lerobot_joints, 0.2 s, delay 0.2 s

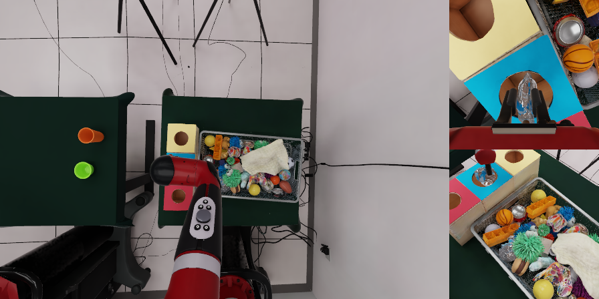R joints 9 -37 -7 97 14 33 127, 597 204 180, -1 2 -100, -57 -82 -1, 17. Camera 656 29 1036, 0 -2 -100, -2 -100 2
{"j1.pos": 8.5, "j2.pos": -36.8, "j3.pos": -7.3, "j4.pos": 96.6, "j5.pos": 13.8, "j6.pos": 33.2, "j7.pos": 127.3, "grip.pos": 37}

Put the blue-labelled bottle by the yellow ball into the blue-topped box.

{"j1.pos": 14.9, "j2.pos": -33.9, "j3.pos": -11.9, "j4.pos": 98.6, "j5.pos": 11.1, "j6.pos": 20.6, "j7.pos": 133.1, "grip.pos": 23}
